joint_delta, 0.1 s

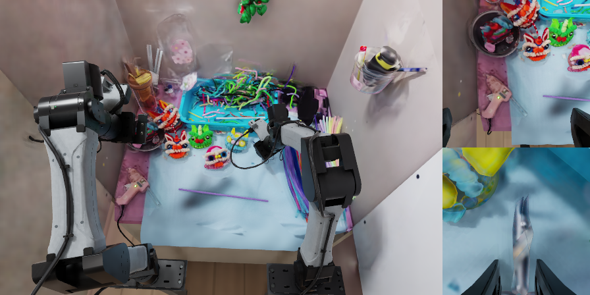R joints 10 115 72 -26 -10 -27, 421 -116 17, 30 23 -92, 62 -78 1, 30. L joints 12 76 98 -83 6 11, 277 260 320, 49 0 -87, -1 -100 -1, 98. Camera -106 1 860, 54 3 -84, 4 -100 -1

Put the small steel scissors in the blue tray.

R496533494524505510501
